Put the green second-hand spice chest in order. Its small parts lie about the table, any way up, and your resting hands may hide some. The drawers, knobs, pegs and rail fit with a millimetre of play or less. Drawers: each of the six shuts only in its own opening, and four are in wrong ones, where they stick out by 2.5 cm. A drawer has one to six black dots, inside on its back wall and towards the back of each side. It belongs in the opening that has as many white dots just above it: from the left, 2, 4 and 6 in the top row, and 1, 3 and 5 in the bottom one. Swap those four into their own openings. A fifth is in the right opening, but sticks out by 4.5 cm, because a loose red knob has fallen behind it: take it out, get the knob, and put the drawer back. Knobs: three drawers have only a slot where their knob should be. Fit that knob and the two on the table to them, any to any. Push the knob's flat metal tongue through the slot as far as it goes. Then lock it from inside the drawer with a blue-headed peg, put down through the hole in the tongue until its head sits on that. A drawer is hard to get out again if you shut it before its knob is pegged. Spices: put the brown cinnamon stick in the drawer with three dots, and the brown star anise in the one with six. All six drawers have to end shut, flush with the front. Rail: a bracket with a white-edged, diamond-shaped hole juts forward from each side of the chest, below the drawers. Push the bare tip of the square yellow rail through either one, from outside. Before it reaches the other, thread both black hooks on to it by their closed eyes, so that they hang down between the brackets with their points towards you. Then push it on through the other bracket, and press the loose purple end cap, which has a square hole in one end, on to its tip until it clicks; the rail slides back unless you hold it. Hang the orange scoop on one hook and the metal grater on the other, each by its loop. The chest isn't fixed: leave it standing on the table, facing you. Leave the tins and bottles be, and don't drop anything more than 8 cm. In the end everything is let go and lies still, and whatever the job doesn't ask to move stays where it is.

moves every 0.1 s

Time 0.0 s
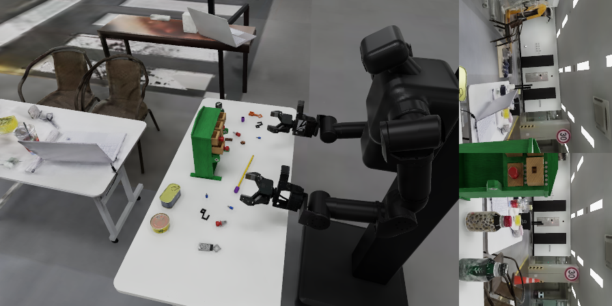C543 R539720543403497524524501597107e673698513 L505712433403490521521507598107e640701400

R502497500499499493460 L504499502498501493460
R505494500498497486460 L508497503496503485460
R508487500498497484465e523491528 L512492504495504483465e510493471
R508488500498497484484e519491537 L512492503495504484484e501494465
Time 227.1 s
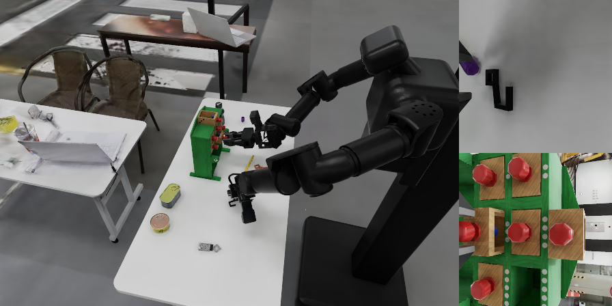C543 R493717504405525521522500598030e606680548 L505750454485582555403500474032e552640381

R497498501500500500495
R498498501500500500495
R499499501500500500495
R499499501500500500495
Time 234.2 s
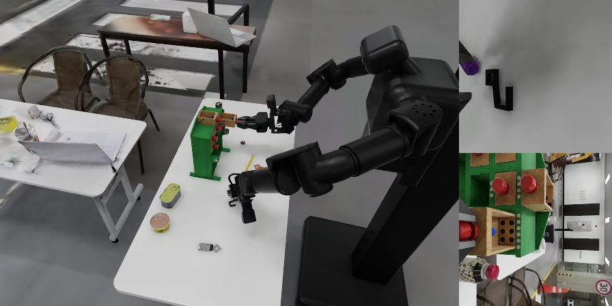C543 R507705518404518521522500598020e619675566 L505750454485582555403500474032e552640381

R496499501
hold
hold
hold
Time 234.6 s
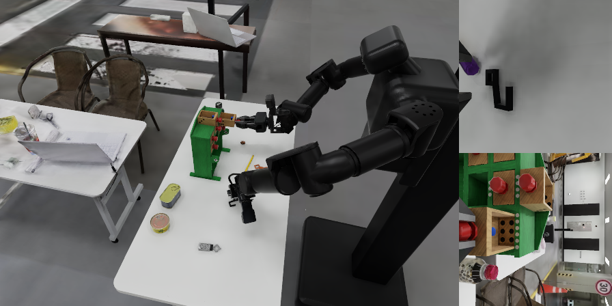C543 R506705518404518521522500598020e619675565 L505750454485582555403500474032e552640381

R498500500500500500509
R496500500
R495500500
R496500501
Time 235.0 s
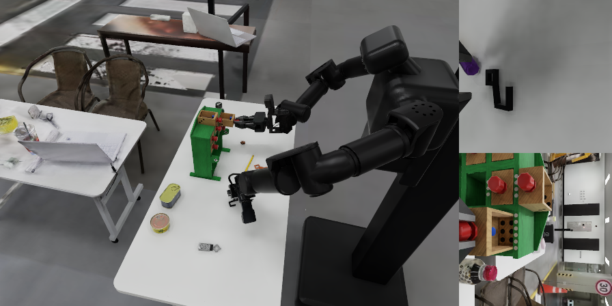C543 R505705518404518521522500598020e618675565 L505750454485582555403500474032e552640381

R496500501
R496500501
R496500500
R496500501
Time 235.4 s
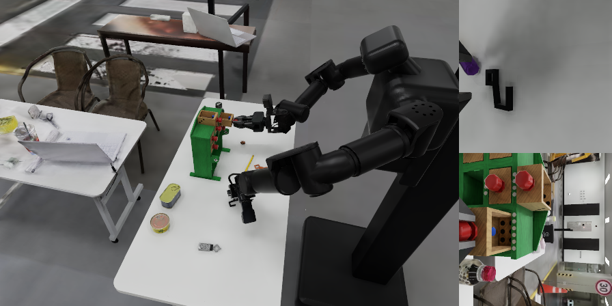C543 R503705519404518521522500598020e617675565 L505750454485582555403500474032e552640381

R497500501500500500514
R499500500500500500510
R500500499500500500507
hold
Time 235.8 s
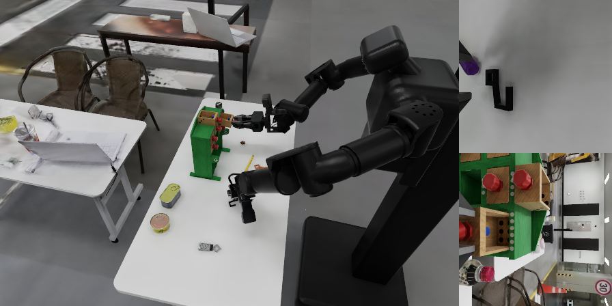C543 R503704519404517521522500598030e617675564 L505750454485582555403500474032e552640381

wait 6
R514501497
R527501494
R530514500499496494513
R525525510499492490513
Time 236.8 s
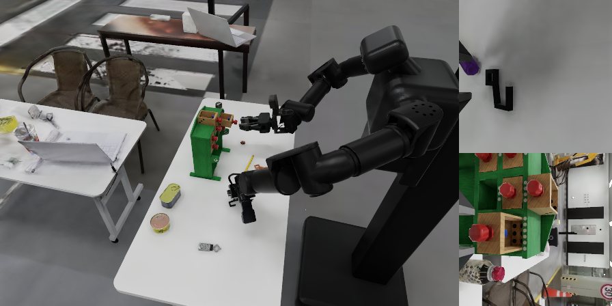C543 R511707518404522517518500598037e622674568 L505750454485582555403500474032e552640381

R517522514501494491510
R513524516501494491500
R511527515500492490500
R509525520501494491500
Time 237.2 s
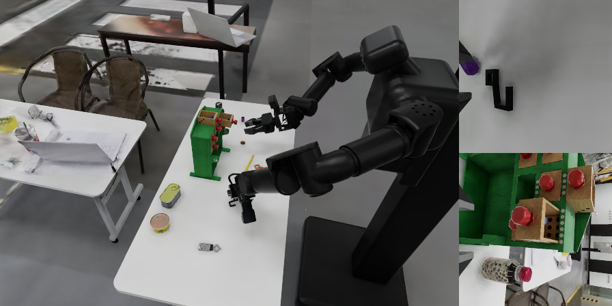C543 R516717523407535508507498600043e627669574 L505750454485582555403500474032e552640381

R507525520501494491500
R506528520501493490500
R506525520502494491500e509495506
R505524520501494492500e508496505
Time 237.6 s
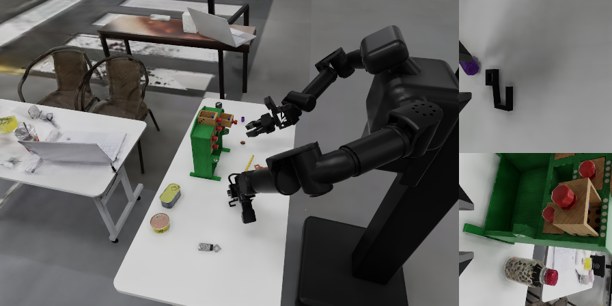C543 R519728529412547498496497600043e630666577 L505750454485582555403500474032e552640381

R506528521500493490500
R506526521501495491500
R503523521501494492500
R504525518501493491500
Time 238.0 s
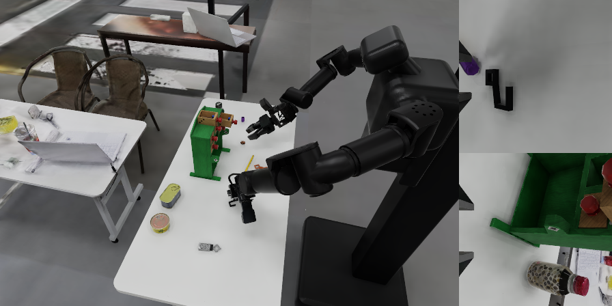C543 R521739536419558490486498599043e631664579 L505750454485582555403500474032e552640381

R504524521501495491500
R501512512500497495500
R500510510501498496500
R501511509501497496500
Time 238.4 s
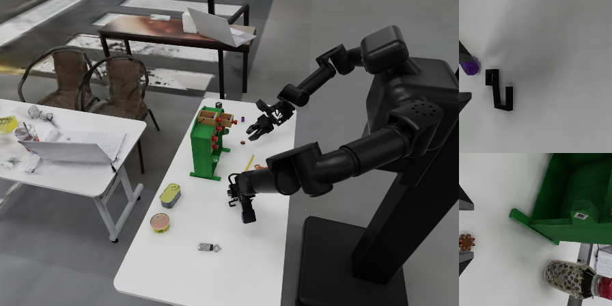C543 R522744540424564487481498598043e630663579 L505750454485582555403500474032e552640381

R502512509500497496500
R501509507500497497500
R501507506500498497500
R500506505500498498500
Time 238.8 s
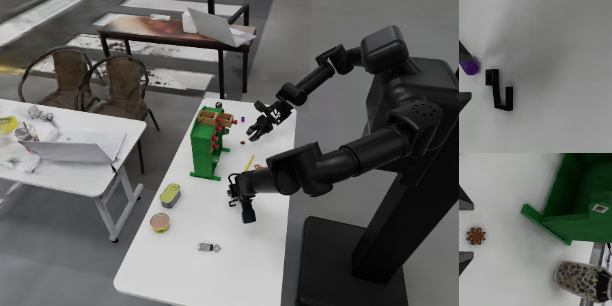C543 R522749543428568484477499597043e629663579 L505750454485582555403500474032e552640381

R500506504500498498500
R501507504
R500506505500499498500
R500504503
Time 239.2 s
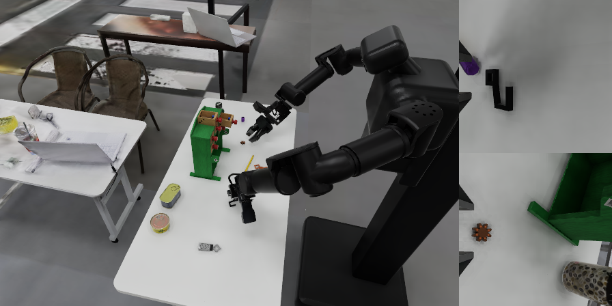C543 R523751545431570482475500597043e628663578 L505750454485582555403500474032e552640381

hold
hold
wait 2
R492504499500502500500
R486507498501504500500
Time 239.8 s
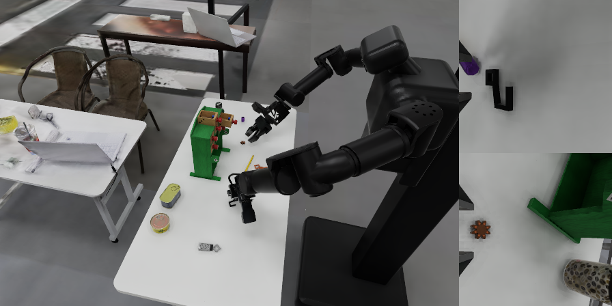C543 R522752545431570483476500597043e627664578 L505750454485582555403500474032e552640381

R484507496500505500500
R486504497500504500500
R490503499
R492502499
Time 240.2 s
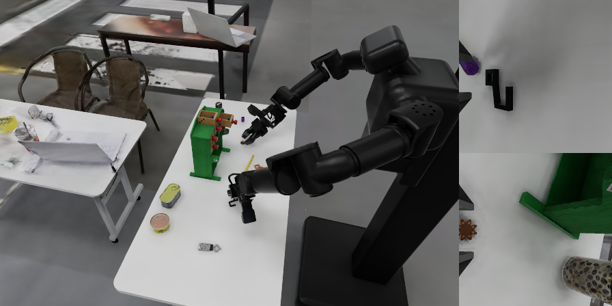C543 R517755544430571487481500598043e622667574 L505750454485582555403500474032e552640381

R492502499
R492502499
R494501499
R495501500
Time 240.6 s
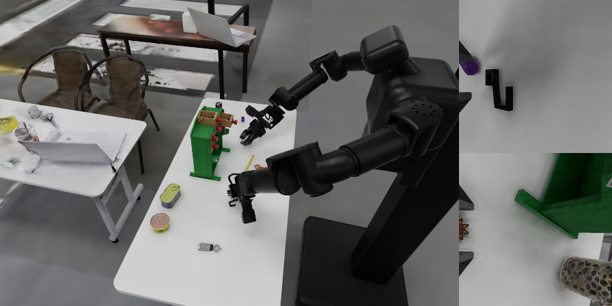C543 R514756544430571487481500598043e620668573 L505750454485582555403500474032e552640381

R495502499
R496501499
R497500499
R498500500500501500460
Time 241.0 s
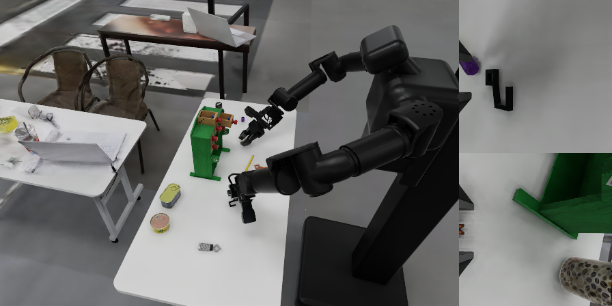C543 R513756543430570487481500598037e619668572 L505750454485582555403500474032e552640381

R499500500500501500460
R500500501500500500469
R500501501500500500478
R500501501500500500478
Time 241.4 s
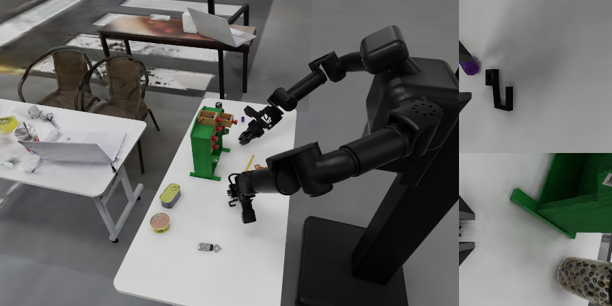C543 R512756543430570487482500598023e619668571 L505750454485582555403500474032e552640381

R501501501500500500478
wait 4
R501490500
R500479500
R497459500500499501490
R494444499500498502490
